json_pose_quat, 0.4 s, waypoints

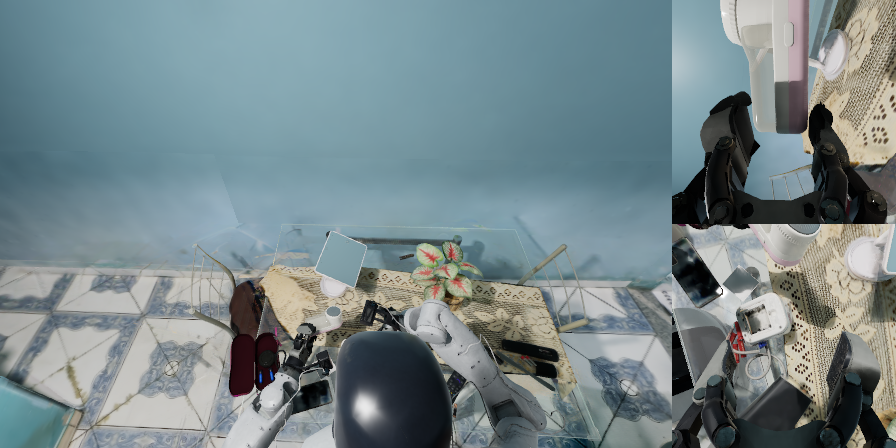R 440 -47 257, 31 62 -72, 94 -33 12, 89. L 461 160 182, 92 -38 -6, -15 -20 -97, 48. Camera -49 47 1281, 68 1 -74, -1 -100 -3
{"right": {"position": [0.440, -0.047, 0.257], "rotation": [0.167, -0.746, -0.553, -0.332], "gripper": 0.089}, "left": {"position": [0.461, 0.160, 0.182], "rotation": [0.308, -0.476, 0.552, -0.611], "gripper": 0.048}}

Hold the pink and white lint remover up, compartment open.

{"right": {"position": [0.461, 0.055, 0.253], "rotation": [0.173, -0.703, -0.640, -0.255], "gripper": 0.080}, "left": {"position": [0.457, 0.136, 0.196], "rotation": [0.342, -0.241, 0.676, -0.607], "gripper": 0.006}}
